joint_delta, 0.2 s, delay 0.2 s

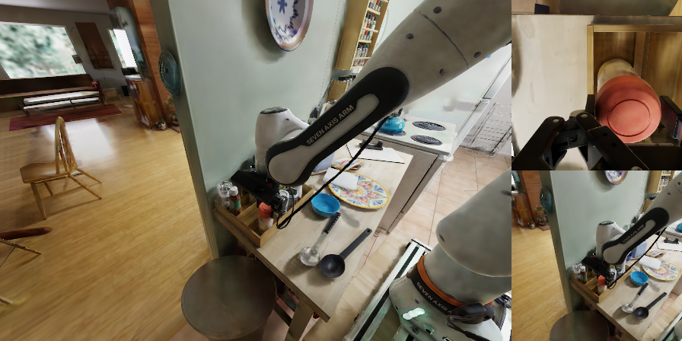R joints -21 -2 46 -142 3 142 102, 431 200 105, 0 2 -100, 99 17 0, 63. Camera 107 482 568, 67 -48 -57, -59 -81 0

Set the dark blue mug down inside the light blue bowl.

R503460496510535456475513
